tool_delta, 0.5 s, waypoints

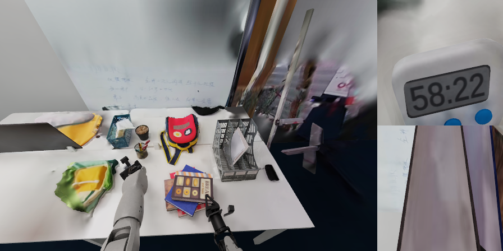R 94 789 294, -33 2 94, 2 100 -1, 35. L -411 886 516, -56 67 48, 65 1 76, 88. Base. Camera 913, 0 67 74, 100 0 0

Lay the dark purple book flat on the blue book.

R497508503499501500465 L515505516500501499501 B500500500
